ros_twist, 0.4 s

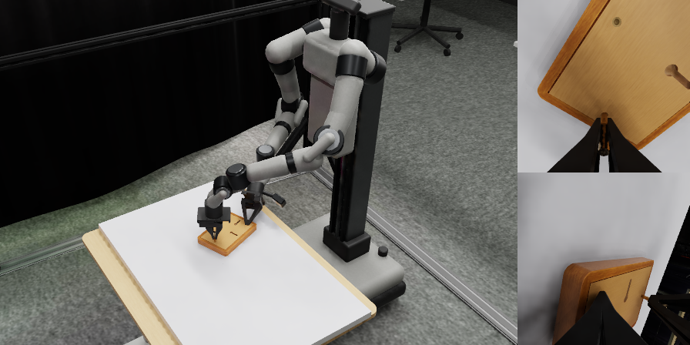R 384 68 29, 61 51 -60, 46 39 80, 0. L 520 83 46, 1 -2 -100, -84 54 -2, 6. Camera 1241 1370 1292, -47 -68 -56, -82 57 0

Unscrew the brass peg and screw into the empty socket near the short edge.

right_twist: {linear: {x: 0.000, y: 0.000, z: 0.000}, angular: {x: 0.00, y: 0.00, z: 0.00}}
right_gripper: {position: 0.000}
left_twist: {linear: {x: -0.002, y: 0.001, z: -0.003}, angular: {x: -0.01, y: -0.01, z: -1.60}}
left_gripper: {position: 0.000}
